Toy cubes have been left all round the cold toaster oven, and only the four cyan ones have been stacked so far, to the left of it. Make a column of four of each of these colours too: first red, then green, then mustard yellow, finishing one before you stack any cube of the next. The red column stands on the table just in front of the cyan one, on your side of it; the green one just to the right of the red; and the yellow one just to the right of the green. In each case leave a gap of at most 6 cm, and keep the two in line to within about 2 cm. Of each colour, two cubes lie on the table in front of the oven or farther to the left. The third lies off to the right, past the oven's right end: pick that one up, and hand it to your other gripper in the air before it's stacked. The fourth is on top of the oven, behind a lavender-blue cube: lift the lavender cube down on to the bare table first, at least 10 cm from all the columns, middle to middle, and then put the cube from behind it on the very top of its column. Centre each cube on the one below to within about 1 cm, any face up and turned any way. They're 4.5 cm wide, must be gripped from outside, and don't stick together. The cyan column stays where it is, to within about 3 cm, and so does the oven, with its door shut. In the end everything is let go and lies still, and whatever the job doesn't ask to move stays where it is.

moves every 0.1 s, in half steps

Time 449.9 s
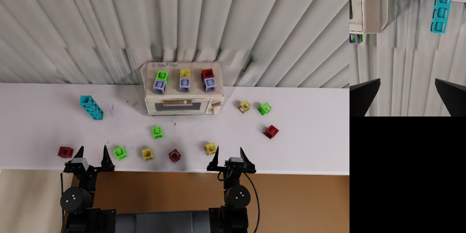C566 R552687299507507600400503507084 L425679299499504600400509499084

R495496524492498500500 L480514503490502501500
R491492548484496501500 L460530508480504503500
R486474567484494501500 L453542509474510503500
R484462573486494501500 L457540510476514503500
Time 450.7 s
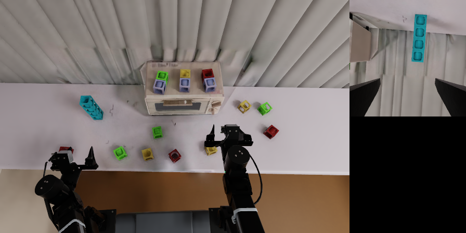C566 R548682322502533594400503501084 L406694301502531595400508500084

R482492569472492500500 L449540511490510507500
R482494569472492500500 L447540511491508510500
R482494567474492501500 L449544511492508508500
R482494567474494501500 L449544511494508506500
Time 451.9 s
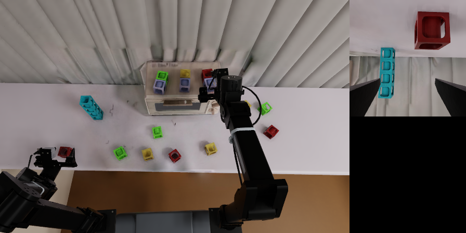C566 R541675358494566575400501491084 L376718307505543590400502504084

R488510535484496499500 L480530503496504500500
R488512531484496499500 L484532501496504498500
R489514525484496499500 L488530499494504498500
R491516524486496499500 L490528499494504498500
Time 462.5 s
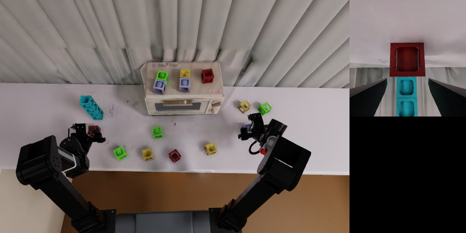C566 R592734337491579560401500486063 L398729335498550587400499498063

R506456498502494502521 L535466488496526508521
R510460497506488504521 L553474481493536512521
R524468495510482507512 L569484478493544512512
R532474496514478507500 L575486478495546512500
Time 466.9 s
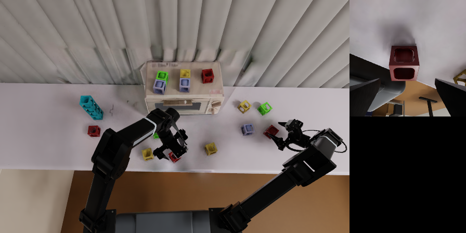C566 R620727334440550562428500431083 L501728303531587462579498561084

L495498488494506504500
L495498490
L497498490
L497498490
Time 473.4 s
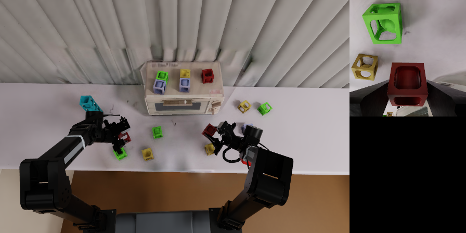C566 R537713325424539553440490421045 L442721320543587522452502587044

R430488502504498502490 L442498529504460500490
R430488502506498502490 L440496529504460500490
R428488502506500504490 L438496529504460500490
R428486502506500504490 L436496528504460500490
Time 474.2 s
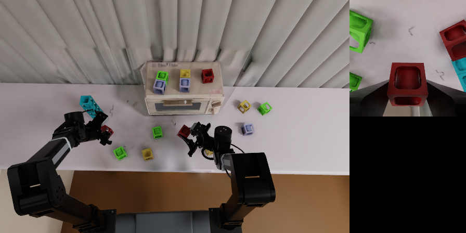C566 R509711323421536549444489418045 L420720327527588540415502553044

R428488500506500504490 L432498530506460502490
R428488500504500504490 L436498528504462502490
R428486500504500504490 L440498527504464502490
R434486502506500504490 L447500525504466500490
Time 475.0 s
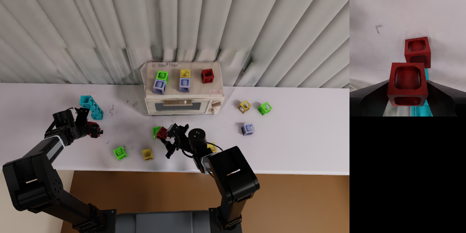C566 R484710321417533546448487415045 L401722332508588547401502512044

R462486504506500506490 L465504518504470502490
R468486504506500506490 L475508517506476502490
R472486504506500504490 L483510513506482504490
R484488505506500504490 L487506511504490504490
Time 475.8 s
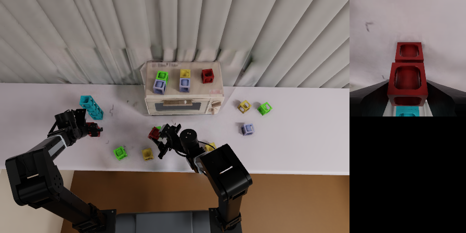C566 R476710320415531544451487414045 L398726333500588548400502497044

R486490505506500506490 L493506512
R484490503506500506490 L493508510
R484486503506500506490 L493508510
R490486505506500504490 L493504510
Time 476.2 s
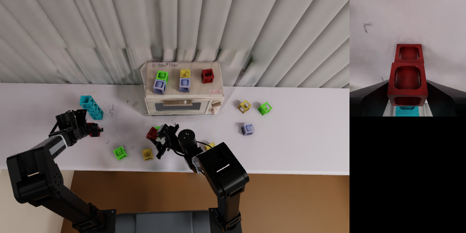C566 R474710320414529543452486414045 L398728334500588548400502497044

R494488506506500502490 L494500508
R498490504 L494498508
R498492502 L493496510
R498490502 L493496510
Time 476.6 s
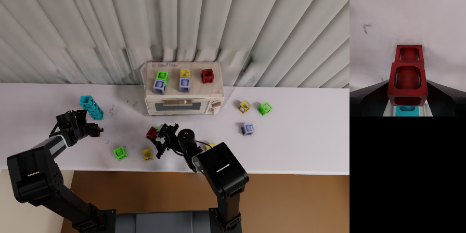C566 R473709320414529543452486413045 L398728334500588548400502497044

R498490502 L493496510
R498492502 L494498508
R500494502 L496500504
hold
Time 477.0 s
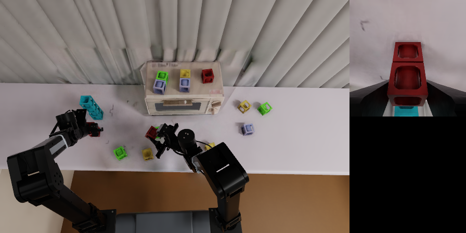C566 R473708321414527544452487413045 L398728335499587550400501497044

hold
hold
hold
L500500500500500500520
L500500500500500500520
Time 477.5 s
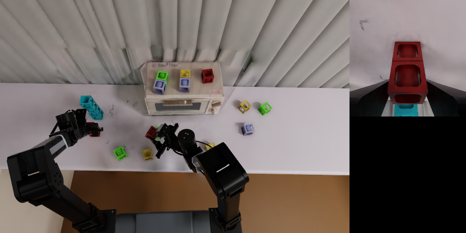C566 R473708321414527544452487413045 L397728335499587550400501497055

L500500500500500500516
hold
hold
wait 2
L500476500
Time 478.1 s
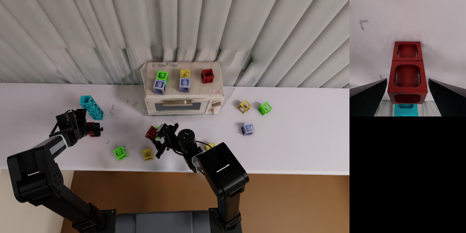C566 R473708321414527544452487413045 L397727335499587550400501497063

L500452500
L504436498498502494500
L510438495495504490500
L533450484489506477521
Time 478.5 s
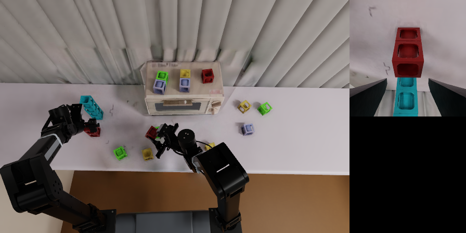C566 R473708321414527544452487413045 L398716335503587549400504498068

L551456479488510471521
L569468476486510465512
L576476474486510461500
L582482475486512459500
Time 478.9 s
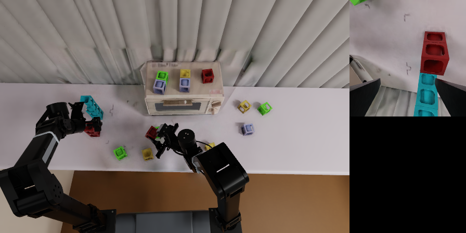C566 R473708321414527544452487413045 L407710332520588543402521502084

L581482477486512457500
L583484479486512457500
L581488477486512457500
L581488477486512457500
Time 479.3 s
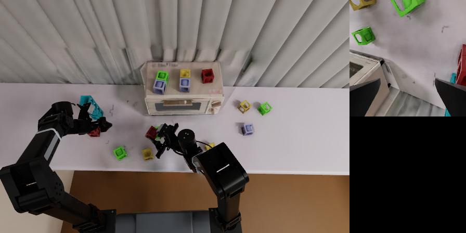C566 R473708321414527544452487413045 L423708328547582533412548506084

L581488479486512455500
L581488479486512455500
L579488478486512455500
L579486478486512457500
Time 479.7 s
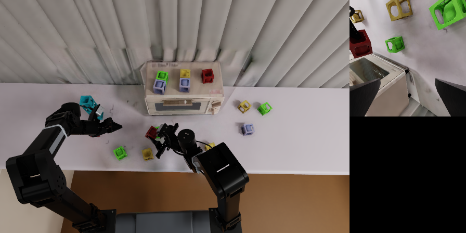C566 R473708321414527544452487413045 L437707325569569522428569508084

L581486479486512457500
L581486479486512457500
L579488480486512457500
L577490480486510457500
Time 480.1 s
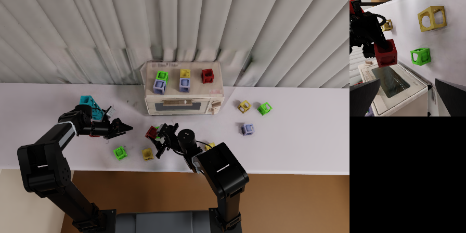C566 R473708321414527544452487413045 L451706322585551512448585506084

L577490482486510457500
L569490486488510461500
L561492489488508463500
L550496495491506473500
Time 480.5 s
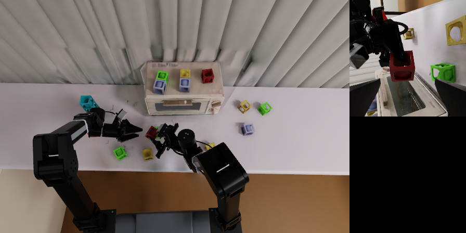C566 R473708321414527544452487413045 L462706320594534503466594502084

L546500497495504482500
L540500498499502490500
L534502500498500494500
L528500502
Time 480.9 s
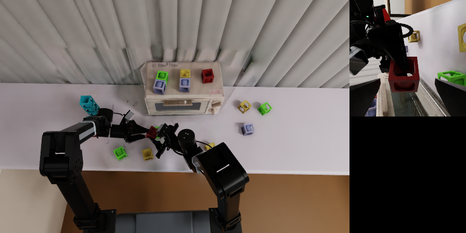C566 R473708321414527544452487413045 L470707319596528501472596501084

L526498501
L518496501
L514496499
L514498499
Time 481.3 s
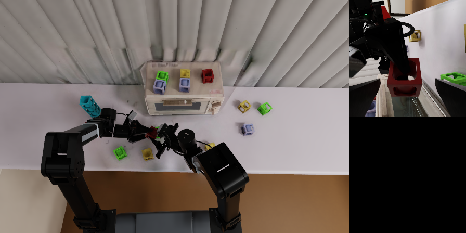C566 R473708321414527544452487413045 L473708320596528501472596501084

L512498497
L512498499
L514498499
L514498497500500498460
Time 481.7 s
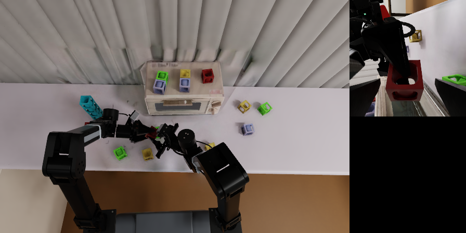C566 R473708321414527544452487413045 L475709320596527501473596501084

L512498497500500498460
L508498498500500498460
L504498498500500498474
L500500498500500500481
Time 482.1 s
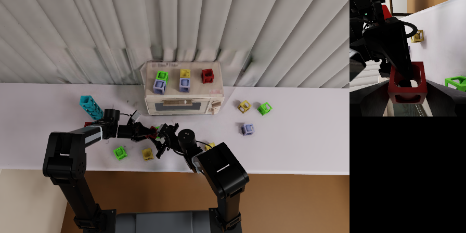C566 R473709321415528544452488413045 L477708320597526502474597501044

L500500498498500502481
L500500498498500502481
hold
hold
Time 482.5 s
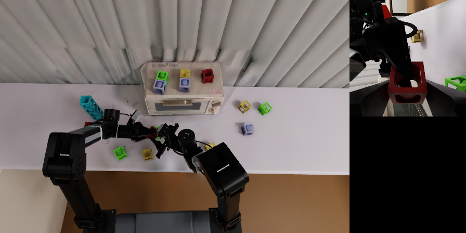C566 R473708321414527544452487413045 L477708320597526502474597501044

hold
hold
R498500500500500500520
R498500500500500500520
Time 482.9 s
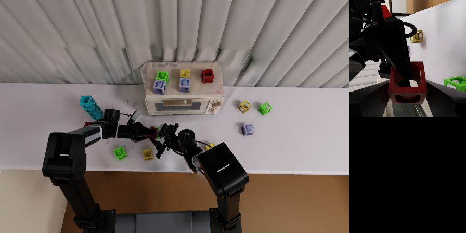C566 R473708321414527544452487413048 L477708320596527501473596500044

R500500500500500500515
hold
R502504500
R502504500
hold
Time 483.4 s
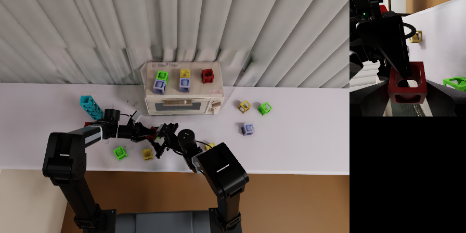C566 R473708321414527544452488413063 L477709319596527501473596500044

R523498489
R545490478
R554484473498502498500
R551482475
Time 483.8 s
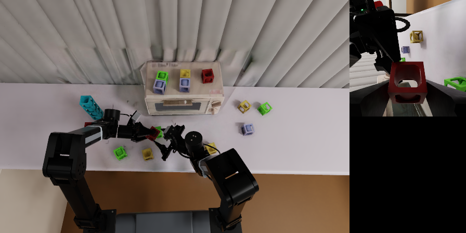C566 R480706318415527545450487414063 L477708319596527501473596500044

R548476499496506496508 L476502507505496510490
R547472523494512494508 L453502511509494521490
R544468539492516492505 L433506514512492531490
R544468545491518489500 L429510510512492535490
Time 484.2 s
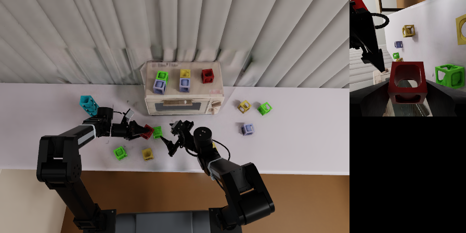C566 R490699322420531551443488419070 L469708322593537507462593504044

R545470547489520489500 L427510508510492539490
R545470547489520489500 L427508510512492539490
R543470549489522489500 L425508510512492539490
R543470549491522487500 L425510510510492539490
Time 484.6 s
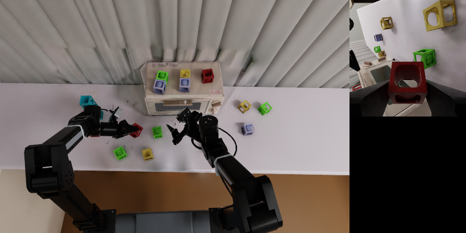C566 R497693331428538558434487426071 L457709324583554515445583507044

R545470551491522487500 L425508512510490539490
R545470551489522489500 L425506512512490541490
R545470551489522489500 L423504512512492541490
R543472550489522489500 L421506512510492539490
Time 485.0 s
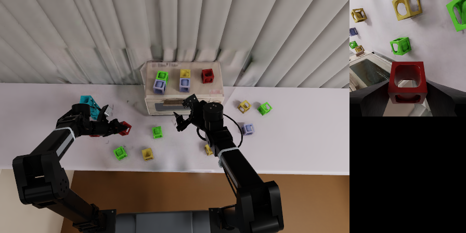C566 R506685342441547566422489438071 L442709327565571526425566508044

R545474551489522489500 L421506512510490539490
R545474553491522489500 L421502512510490539490
R545474553491522489500 L421500514510492539490
R545476553490522491500 L421502514510492537490
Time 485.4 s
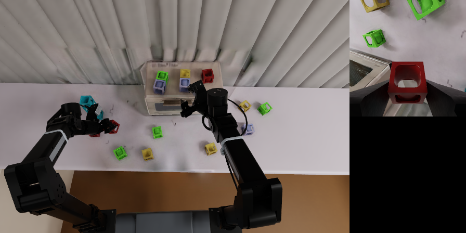C566 R513680351452553570415491448071 L429709328549581533414550507044

R545478555490522491500 L421502516512492537490
R545480555488520491500 L421500516512490537490
R545482555488520493500 L421500514510490535490
R547486555490520493500 L423498514508492533490
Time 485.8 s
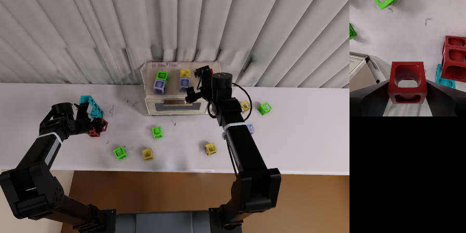C566 R522674363465559573408494461071 L414709331528586542404529504044

R541492550490518493500 L431500512508494531490
R537494546490518493500 L439500513508494529490
R532498542492516496500 L445500513507494524490
R530502538492516496500 L449500511507494522490
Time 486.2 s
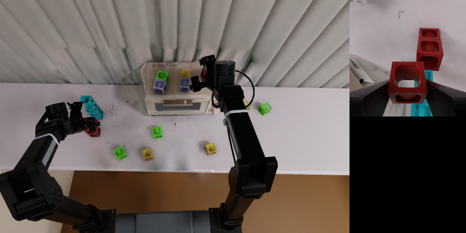C566 R529673372475564573405496470071 L404709333514587547401515501044

R526506534492514498500 L455502510507494522490
R524506529492514498500 L460506508507494522490
R521508525494512498500 L470510506505494518490
R517508521494512498500 L476512507505494516490
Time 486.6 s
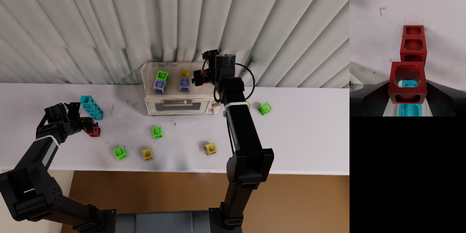C566 R532673377481567572403497477071 L399711334504587549400506499044

R511508515496508498500 L484508505503496510490
R511506513496508498500 L488508503502498508490
R509508513496510498500 L492510504
R509506511496508498500 L492512502
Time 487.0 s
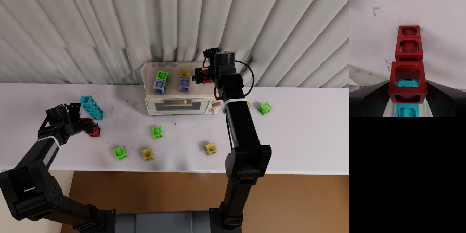C566 R534674379486569571402498482071 L398713334501586550400502498044

R507508510496508500500 L494510502
R505508512496508500500 L494510502
R507508512496508498500 L494512502
R505510510496508498500 L494512502
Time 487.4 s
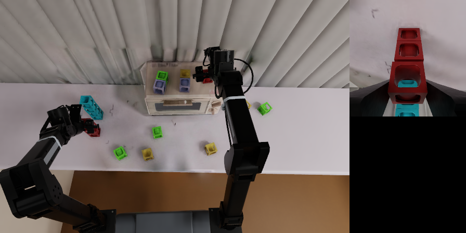C566 R536675381489570570401499486071 L398715334501586550400502498044

R502506506 L492506502
R500506504 L494502502
L494500504
L494500502
L494500502
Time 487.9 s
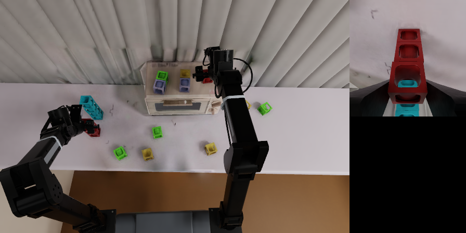C566 R536676381491571570401499487071 L398716334501586550400502498044

L494500502
L496500502
hold
hold
